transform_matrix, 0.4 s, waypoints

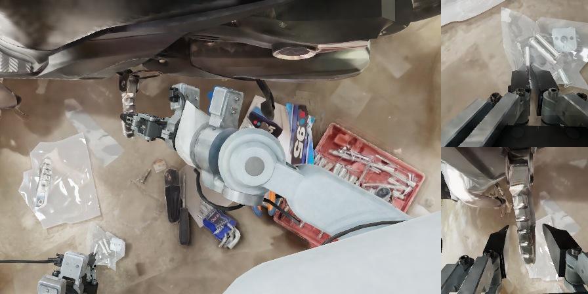R 449 128 280, 58 54 -61, -8 -70 -71, 35. L 270 296 12, 53 -29 -80, -48 -88 0, 5. Camera 101 63 1217, 26 -7 -96, -27 -96 0
right matrix: 0.809 -0.078 0.582 0.449 -0.458 -0.705 0.542 0.128 0.368 -0.705 -0.606 0.280; gripper: 0.035
left matrix: 0.700 -0.481 0.528 0.270 -0.383 -0.877 -0.292 0.296 0.603 0.002 -0.798 0.012; gripper: 0.005

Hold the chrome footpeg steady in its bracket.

right matrix: 0.809 -0.077 0.582 0.449 -0.458 -0.704 0.543 0.129 0.368 -0.706 -0.605 0.281; gripper: 0.018
left matrix: 0.618 -0.548 0.564 0.273 -0.482 -0.831 -0.279 0.294 0.621 -0.099 -0.777 0.058; gripper: 0.000
